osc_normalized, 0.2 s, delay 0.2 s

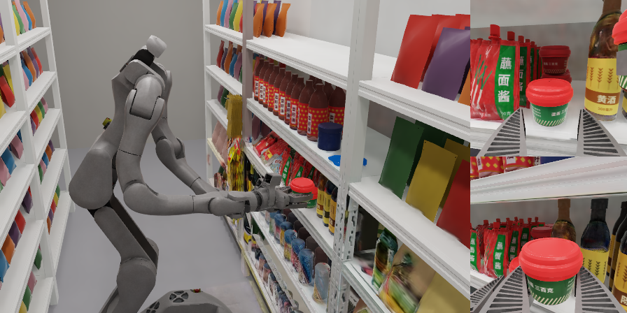R 571 -73 126, 82 54 -16, 55 -84 -1, 83. L 590 43 35, 95 26 -15, 27 -96 0, 93. Base. Camera 153 -1653 864, 9 93 -34, 100 -10 0

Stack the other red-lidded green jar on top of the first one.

[0.006, 0.019, 0.004, 0.000, 0.000, 0.000, 0.01, -0.062, 0.008, 0.018, -0.003, -0.004, -0.010, -0.56, 0.000, 0.000, 0.000]
